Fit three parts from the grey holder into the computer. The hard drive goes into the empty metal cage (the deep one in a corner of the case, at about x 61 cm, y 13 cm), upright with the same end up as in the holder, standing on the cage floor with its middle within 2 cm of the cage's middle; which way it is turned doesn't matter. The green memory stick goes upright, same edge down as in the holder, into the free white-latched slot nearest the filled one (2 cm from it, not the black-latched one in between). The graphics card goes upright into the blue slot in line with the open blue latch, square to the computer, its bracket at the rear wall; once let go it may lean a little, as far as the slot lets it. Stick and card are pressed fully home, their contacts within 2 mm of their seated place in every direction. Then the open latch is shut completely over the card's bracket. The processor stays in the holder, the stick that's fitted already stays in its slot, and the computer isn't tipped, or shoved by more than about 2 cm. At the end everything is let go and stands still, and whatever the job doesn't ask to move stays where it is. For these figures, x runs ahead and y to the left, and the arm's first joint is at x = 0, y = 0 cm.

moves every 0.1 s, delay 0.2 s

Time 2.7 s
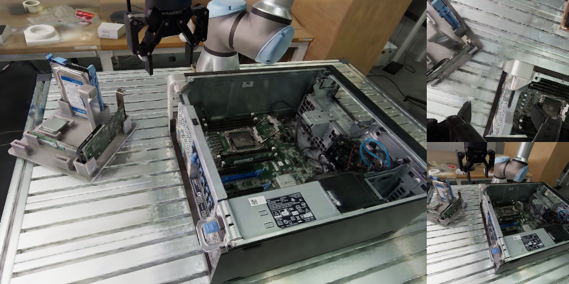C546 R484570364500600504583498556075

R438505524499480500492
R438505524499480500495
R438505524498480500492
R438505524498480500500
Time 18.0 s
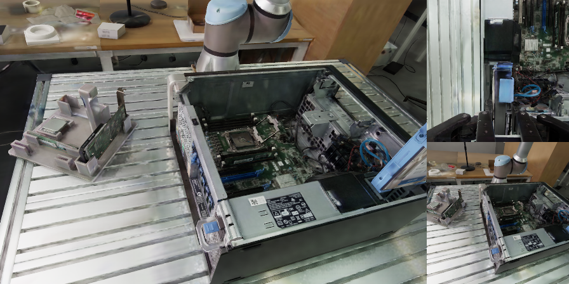C546 R594556317500600499473501596024

R500524500
R500532499
R500540500
R500540500
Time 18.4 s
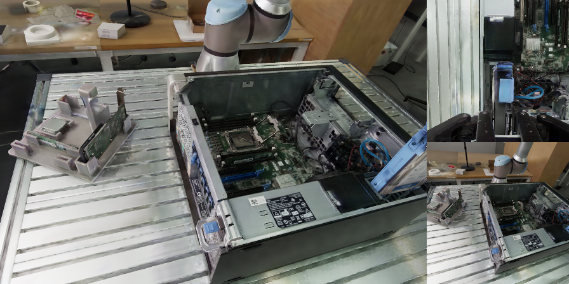C546 R594562317500600498473502596024

R500541500
R500540500
R500540500
R500540500
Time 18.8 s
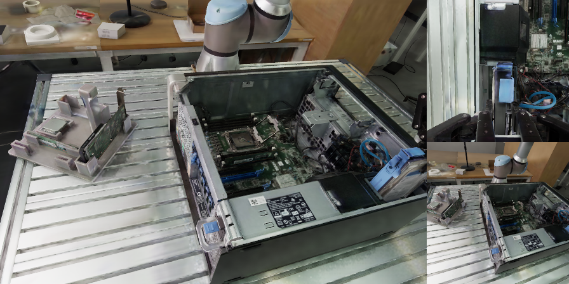C546 R594576317500600498473502596024

R500532500
R500523500
R500514500
R500512500
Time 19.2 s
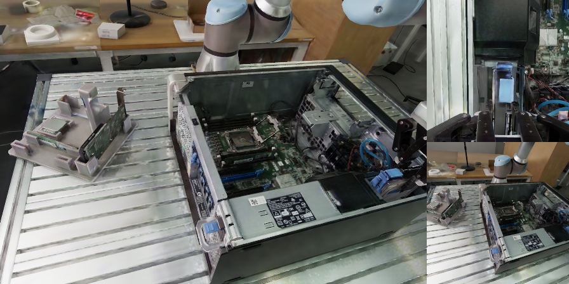C546 R594588317500600498473502596024

R500508500
R500505501
R500502500
hold
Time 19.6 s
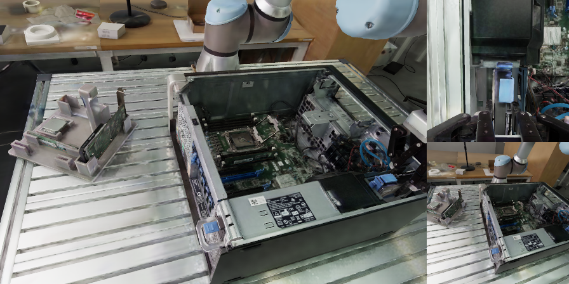C546 R594591317500600498473502596024

hold
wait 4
R500500500500499500514
R500500500500499500509
R500500500500499500509
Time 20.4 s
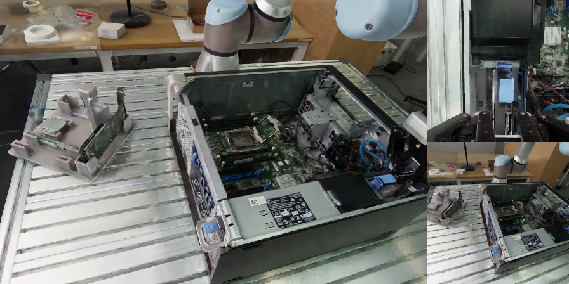C546 R594592317500600499473501596024

hold
hold
hold
hold
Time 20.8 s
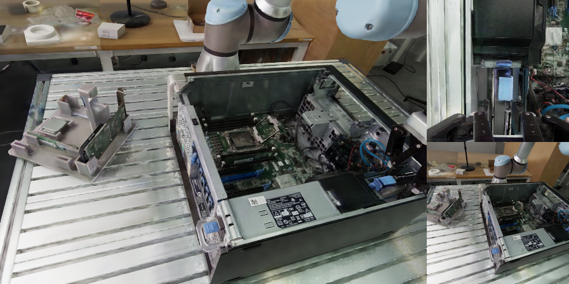C546 R594591317500600498472502596033

R500490501
R500479501
R499461500
R499452500
R482459503500502500500
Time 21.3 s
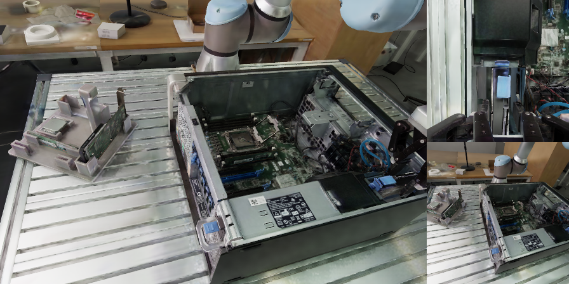C546 R594587317500600499472501596033

R466473507500504500500
R446489512500506500500
R440495514500506500500
R435499514500506500500
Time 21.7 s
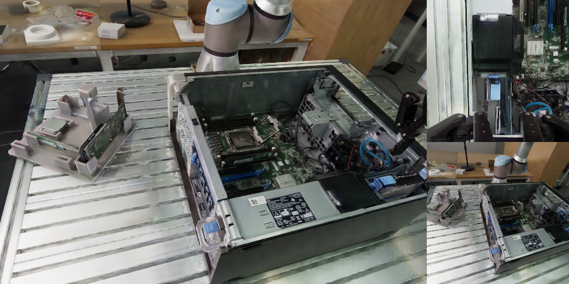C546 R586575319500600499475501597033

R435498513499506500500
R435498513499506500500
R434498513499507500500
R435499513500507500500
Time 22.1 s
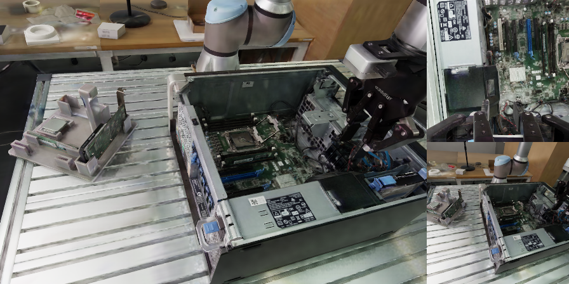C546 R563575324499600500483500599033

R434499513499507500500
R435499513499506500500
R434499514499506500500
R435499513500506500496
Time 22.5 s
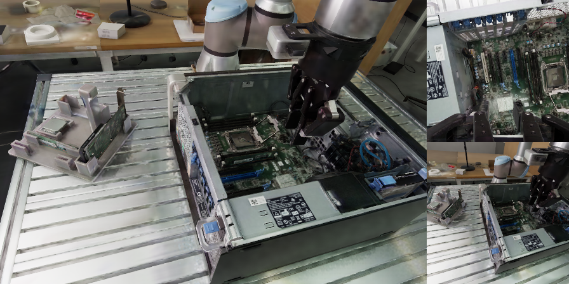C546 R540575330500600500491500600033

R434499514500506500500
R435499514500506500495
R435499515500507500500
R435499515500507500500
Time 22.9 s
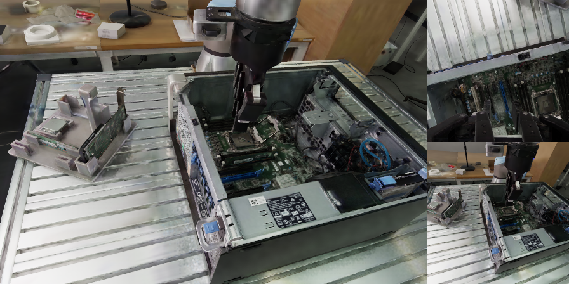C546 R516574335500600500499500600029

R435500515500507500500
R435500515500506500500
R435500514500506500500
R434499514500506500500
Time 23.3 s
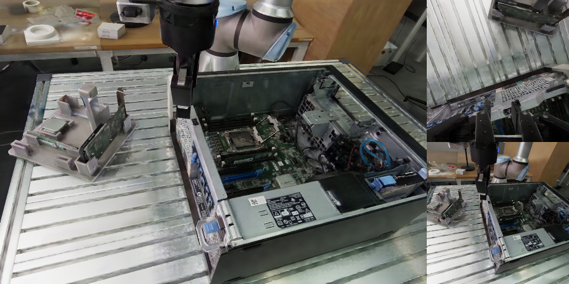C546 R492574340500600500507500600028

R434500514500507500500
R434500514500507500500
R435500514500506500500
R434499514500506500500
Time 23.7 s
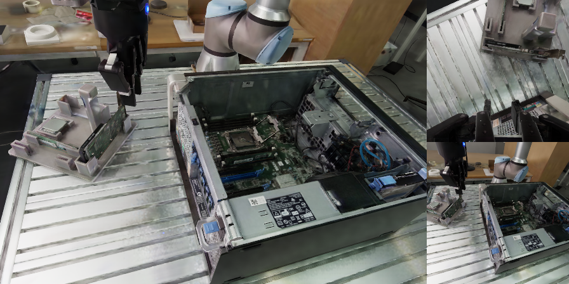C546 R469574345500600500516500599028

R434499514500506500500
R434502514500507500500
R435504514500506500500
R444522512500505500500
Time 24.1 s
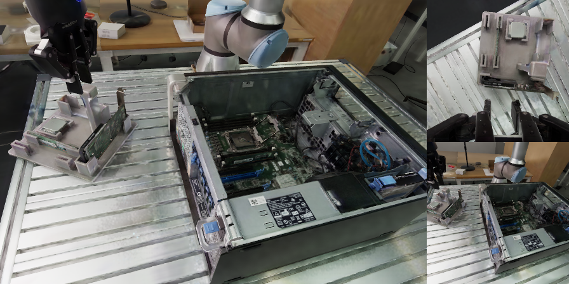C546 R445574351500600500523500597028

R453537509500504500500
R474556504
R488562502
R499556500
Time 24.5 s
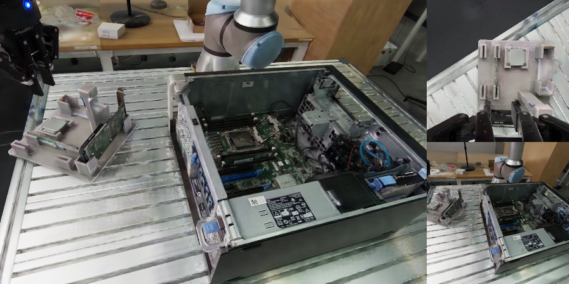C546 R427583355500600500529500596028

R499546500
R499524500
R499511500
hold
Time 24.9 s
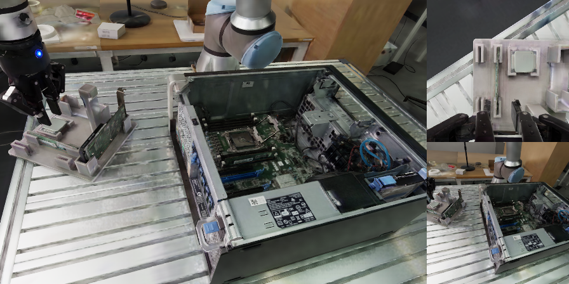C546 R425602355500600500530500595028

hold
R499512499
R499524498499501501500
R499537498
R500540499
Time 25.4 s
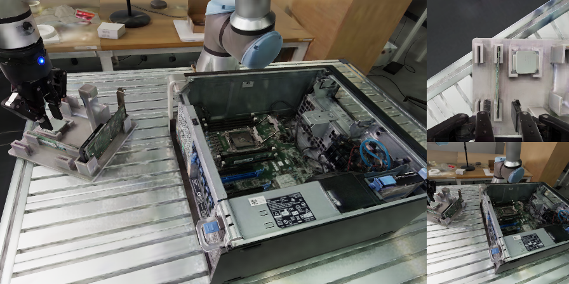C546 R425605355500600500530500595028

R500535499
R500528500
R500515500
R501507500
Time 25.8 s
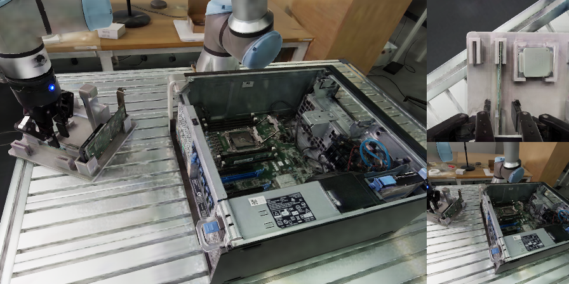C546 R425618355500600500531501595028

hold
hold
hold
R500500500500500500472
R500500500500500500472
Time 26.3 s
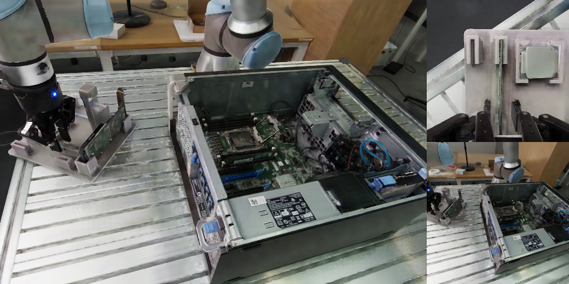C546 R425621355500600500531501595028

R500500500500500500473
R500500500500500500490
hold
hold
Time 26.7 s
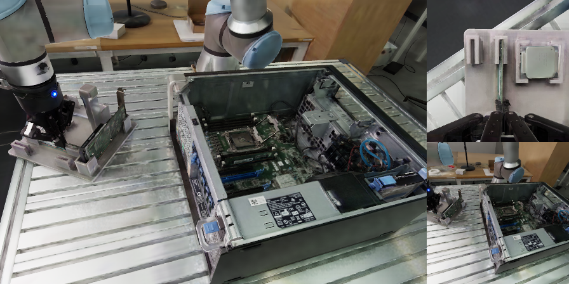C546 R425621355500600500531501595001

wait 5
R500490500
R500480500
R500466500
R500461499
R500448499
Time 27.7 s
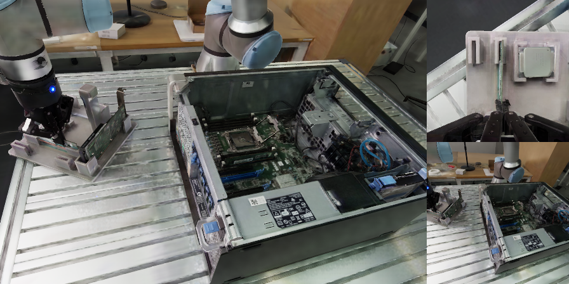C546 R425616355500600500531500595001

R500440500
R499432500
R500433500
R508435500500499500499
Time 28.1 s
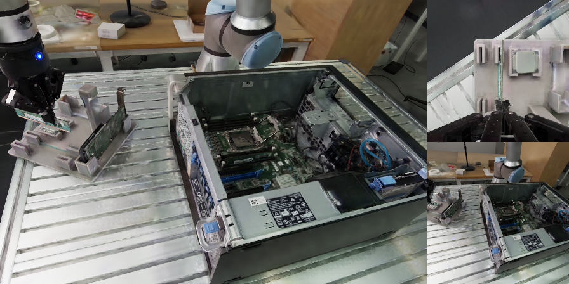C546 R425598355500600500531500595001

R516438501500498500499
R538457501500495500499
R552475502500492500499
R566493502500490500499
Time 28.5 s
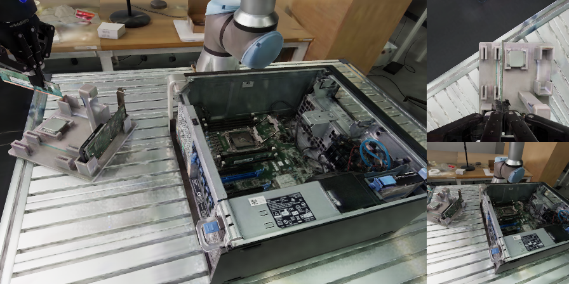C546 R428576355500600500529500596001

R566497503500490500499
R567499502500491500499
R566499502500491500499
R567499502500491500499
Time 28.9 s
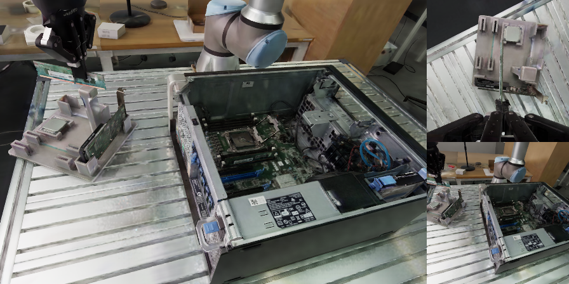C546 R450572355500600499518501598001

R567500503500490500499
R567500503500490500499
R567500503500490500499
R567500503501491500499
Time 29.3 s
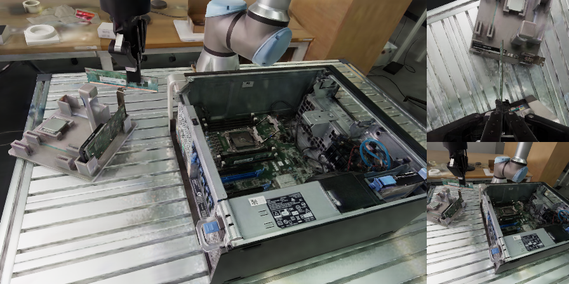C546 R474572355499600499506501600001

R567500503501491500499
R566500503501491500499
R566500503500490500499
R566500503500490500499
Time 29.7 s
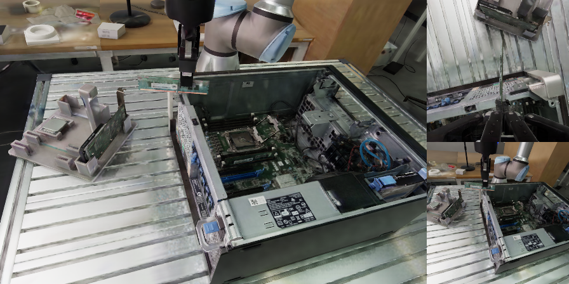C546 R498572356499600499495500600001

R567500503500490500499
R566503503500491500499
R566505503500491500499
R553524502500493500499
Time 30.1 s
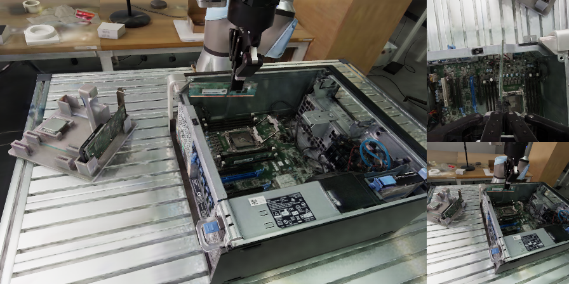C546 R522572356499600499482501598001

R542541501500494500499
R520559501
R509563501
R500562501
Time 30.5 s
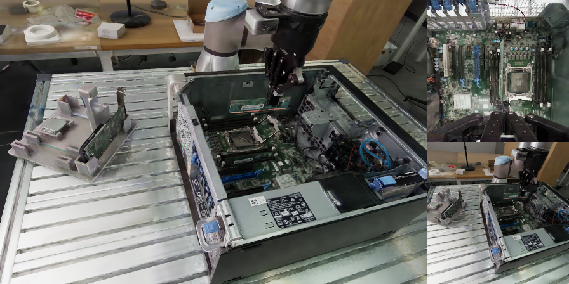C546 R540581357500600499474501597001

R500558500
R500545500
R500536500
R500518500
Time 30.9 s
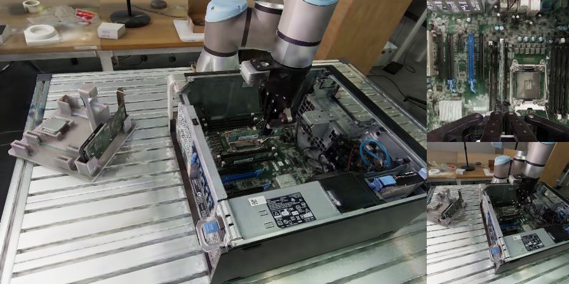C546 R541603357500600499473501596001

R500509500
hold
hold
R496505500501499500499
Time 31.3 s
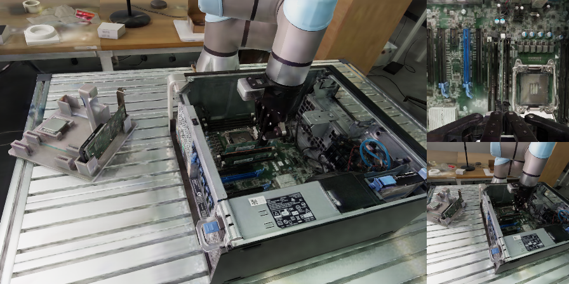C546 R541610357500600499473501596001

R493510501503499500499
R493509501
R497504500
hold
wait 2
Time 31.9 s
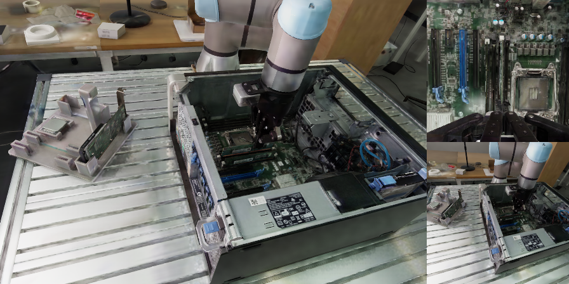C546 R540612357500600502472498596001

hold
R499501501
R499502501
R500503501
R500502499
R500502499
R500501500
R500501499
R500502499
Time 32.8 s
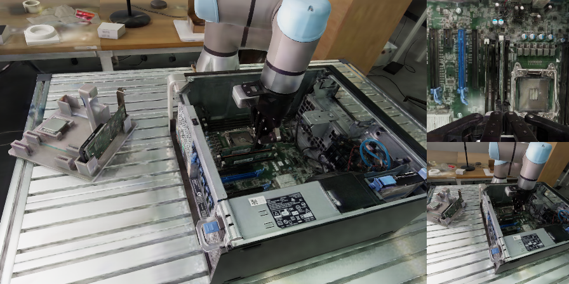C546 R539613357500600502472498596001

R500504499
R500506499
R500506500
R500505500
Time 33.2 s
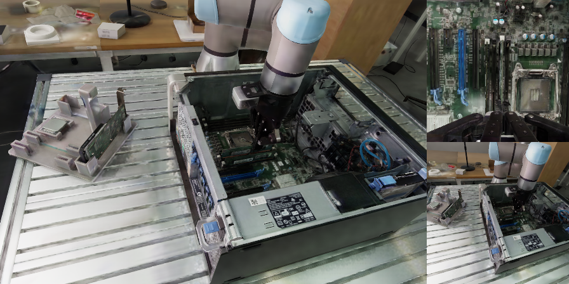C546 R539614357500600502472498596001

R500503500
hold
hold
hold
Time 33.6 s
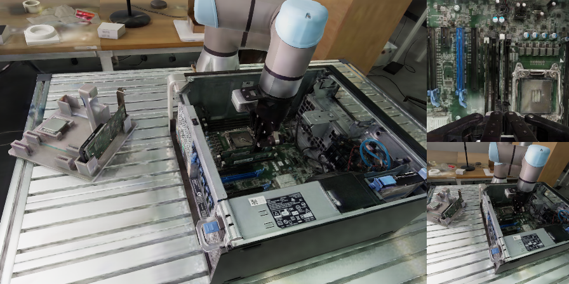C546 R539615357500600502472498596001

hold
R500500498
R501500496
R501500496
R501499497
R500499499499500500514
hold
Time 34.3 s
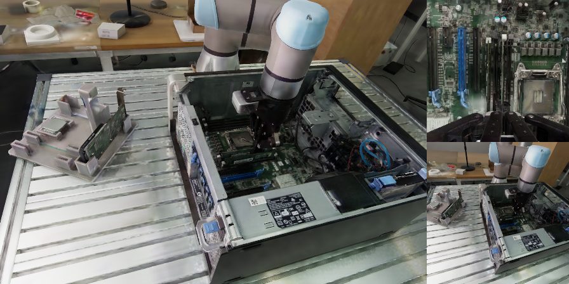C546 R540616357499600502472498596001

hold
R501499499500500500490
R501499498500500500489
R501499498500500500490
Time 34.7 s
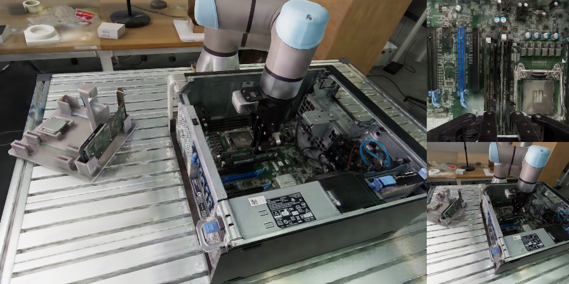C546 R540616357499600502472498596015

hold
hold
R499500503
R499499505
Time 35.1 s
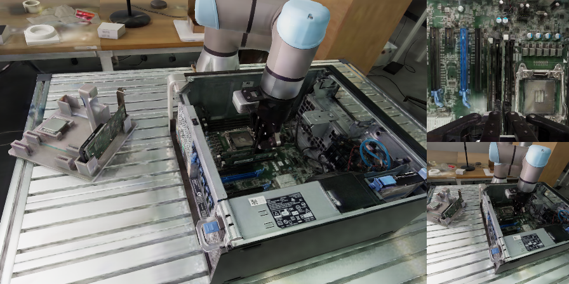C546 R540615356499600501472499596004

R499495504
R499492502
R499479500
R500467500
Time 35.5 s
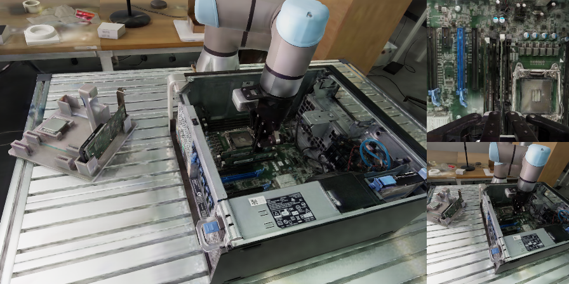C546 R540615357499600502472498596004

R500449498
R501441498
R500434497
R501434498
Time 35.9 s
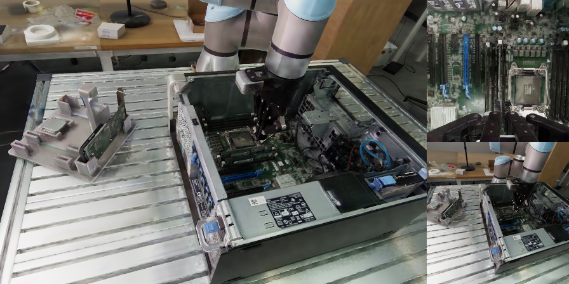C546 R539602357499600502472498596004

R488442498500508501496
R476450499500516501514
R460471500500526501506
R456486500500530501508
